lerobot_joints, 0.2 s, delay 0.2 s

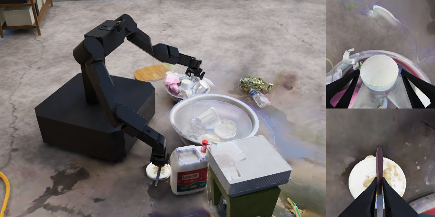R joints -42 23 74 -37 18 53 -11, 405 -235 32, -7 28 -96, 98 20 -2, 13. L joints 35 -36 7 20 44 37 -38, 362 681 129, 3 39 -92, 98 -17 -4, 98. Camera 871 -1465 1331, -28 78 -56, 94 34 0
{"right_j1.pos": -41.6, "right_j2.pos": 23.3, "right_j3.pos": 73.7, "right_j4.pos": -36.9, "right_j5.pos": 17.6, "right_j6.pos": 53.1, "right_j7.pos": -10.9, "right_grip.pos": 13, "left_j1.pos": 34.9, "left_j2.pos": -36.3, "left_j3.pos": 6.7, "left_j4.pos": 20.2, "left_j5.pos": 43.9, "left_j6.pos": 37.1, "left_j7.pos": -38.4, "left_grip.pos": 98}

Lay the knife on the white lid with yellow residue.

{"right_j1.pos": -41.5, "right_j2.pos": 23.3, "right_j3.pos": 73.4, "right_j4.pos": -36.9, "right_j5.pos": 17.3, "right_j6.pos": 53.1, "right_j7.pos": -10.5, "right_grip.pos": 42, "left_j1.pos": 34.9, "left_j2.pos": -36.3, "left_j3.pos": 6.7, "left_j4.pos": 20.2, "left_j5.pos": 43.9, "left_j6.pos": 37.3, "left_j7.pos": -38.4, "left_grip.pos": 57}
